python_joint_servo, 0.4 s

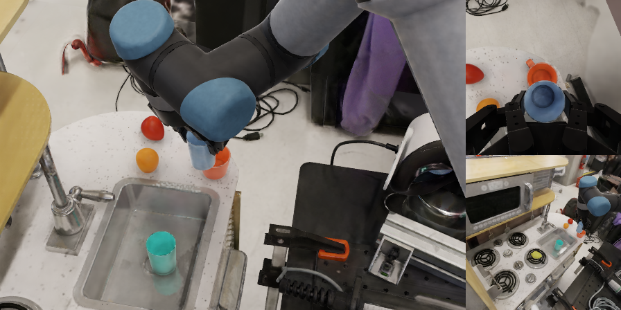R joints -216 -48 107 -153 -108 73, 518 -307 113, -14 -28 -95, -94 34 4, 45. Camera 328 301 801, 14 -64 -75, -98 -22 0
arm.servo_j([-3.772, -0.833, 1.869, -2.663, -1.887, 1.276])
arm.gripper.move(0.045)

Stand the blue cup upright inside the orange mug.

arm.servo_j([-3.794, -0.826, 1.863, -2.672, -1.885, 1.252])
arm.gripper.move(0.005)
